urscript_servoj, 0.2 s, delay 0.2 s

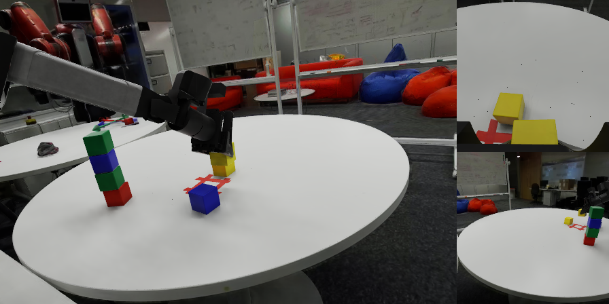R joints -21 128 97 -4 -25 -14, 574 -157 95, 85 12 -51, 12 -99 -4, 47. Camera 45 -583 328, 75 57 -32, 55 -82 -16
servoj([-0.3721, 2.2381, 1.6996, -0.0619, -0.4389, -0.2395])
rq_move(94)

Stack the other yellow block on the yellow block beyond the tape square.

servoj([-0.2741, 2.1954, 1.6659, 0.0261, -0.2650, -0.1378])
rq_move(249)
